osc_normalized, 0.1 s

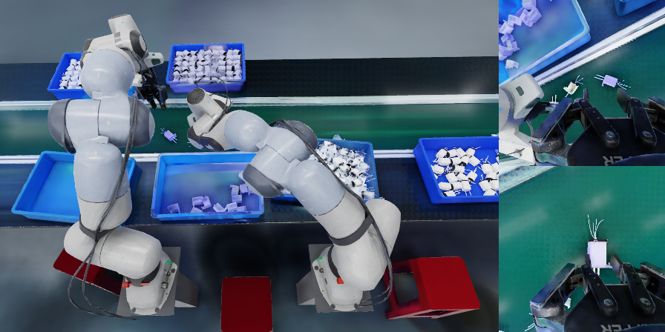R 601 108 29, 26 -15 -95, -43 -90 3, 38. L 600 343 207, -32 -16 -94, 39 88 -28, 50. Camera -187 -21 1097, 49 0 -87, -2 -100 -1

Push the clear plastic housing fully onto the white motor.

[0.000, 0.000, 0.000, 0.000, 0.000, 0.000, 0.99, 0.000, 0.000, 0.000, 0.000, 0.000, 0.000, -0.14]
